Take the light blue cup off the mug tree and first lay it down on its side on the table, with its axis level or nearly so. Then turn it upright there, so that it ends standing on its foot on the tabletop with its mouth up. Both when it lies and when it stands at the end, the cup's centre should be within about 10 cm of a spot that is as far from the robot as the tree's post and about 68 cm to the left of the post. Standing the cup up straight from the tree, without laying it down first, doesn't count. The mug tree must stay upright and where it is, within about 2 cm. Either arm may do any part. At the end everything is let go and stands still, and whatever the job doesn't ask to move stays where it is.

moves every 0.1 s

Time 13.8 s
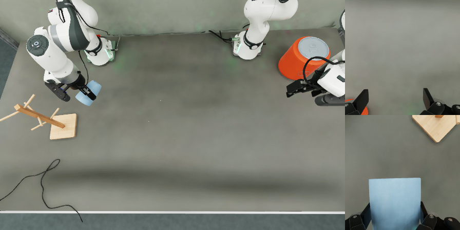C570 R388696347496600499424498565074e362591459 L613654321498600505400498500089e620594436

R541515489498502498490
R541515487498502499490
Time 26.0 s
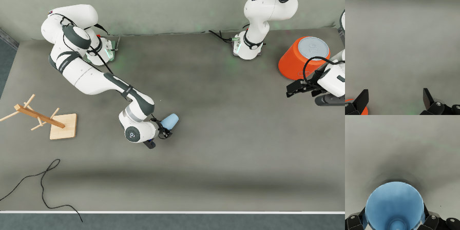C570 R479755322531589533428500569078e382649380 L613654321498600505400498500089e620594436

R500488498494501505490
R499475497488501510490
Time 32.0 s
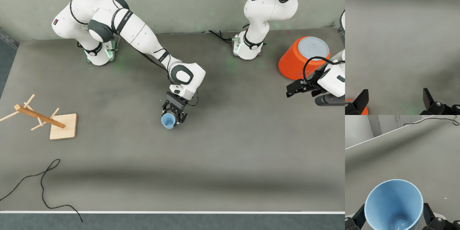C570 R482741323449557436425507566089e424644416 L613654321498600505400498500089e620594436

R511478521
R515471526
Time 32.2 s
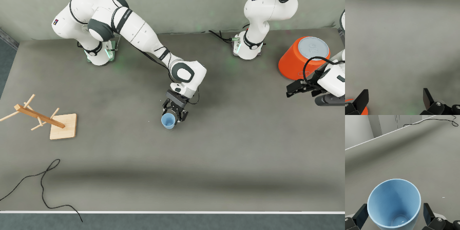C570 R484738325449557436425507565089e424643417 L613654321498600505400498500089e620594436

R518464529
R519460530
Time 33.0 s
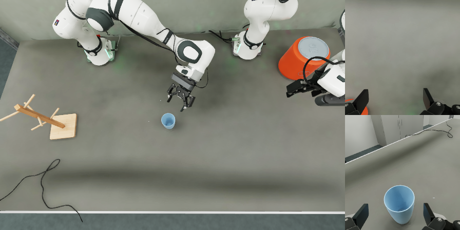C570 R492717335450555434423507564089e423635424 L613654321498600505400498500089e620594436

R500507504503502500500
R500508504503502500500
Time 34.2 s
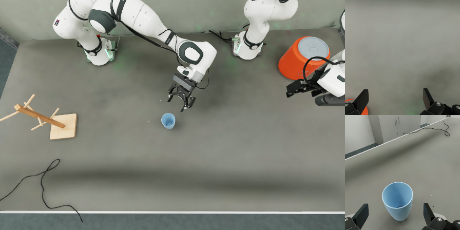C570 R492719336448556436425505566089e425638424 L613654321498600505400498500089e620594436

hold
hold
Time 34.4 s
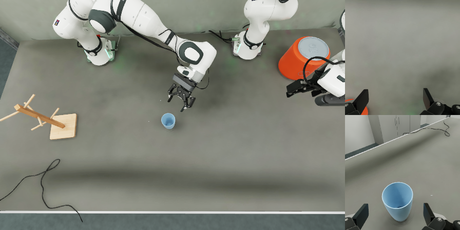C570 R492719336448556436425505566089e425638424 L613654321498600505400498500089e620594436

hold
hold
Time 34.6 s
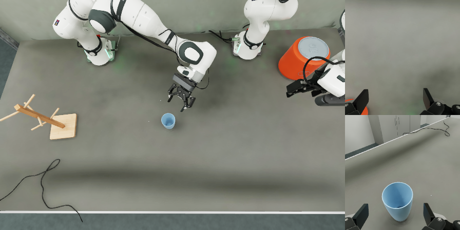C570 R492719336448556436425505566089e425638424 L613654321498600505400498500089e620594436

hold
hold
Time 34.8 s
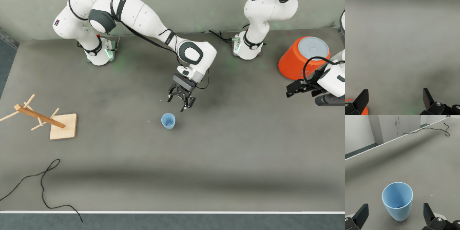C570 R492719336448556436425505566089e425638424 L613654321498600505400498500089e620594436

hold
hold
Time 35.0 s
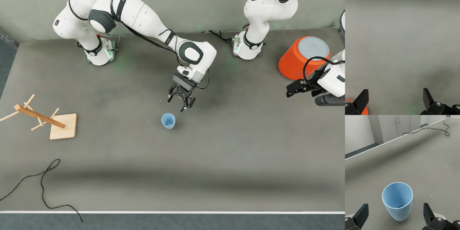C570 R492719336448556436425505566089e425638424 L613654321498600505400498500089e620594436

hold
hold
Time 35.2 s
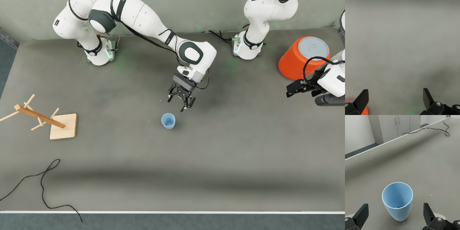C570 R492719336448556436425505566089e425638424 L613654321498600505400498500089e620594436

done
